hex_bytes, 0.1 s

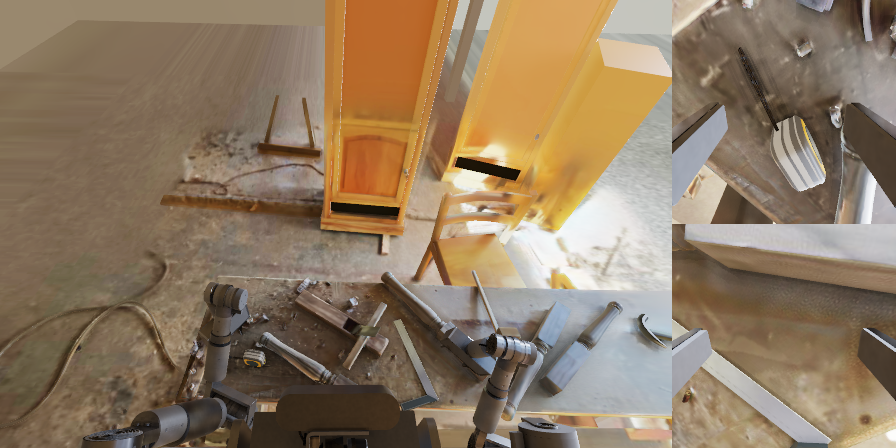R 426 1120 469, -2 95 31, 74 22 -63, 80. L -317 1105 505, -1 100 2, 59 -1 80, 61. Camera 1211, 2 73 69, 100 -3 0

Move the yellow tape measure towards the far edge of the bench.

80080080080080080000675F81683E7F77FD697402
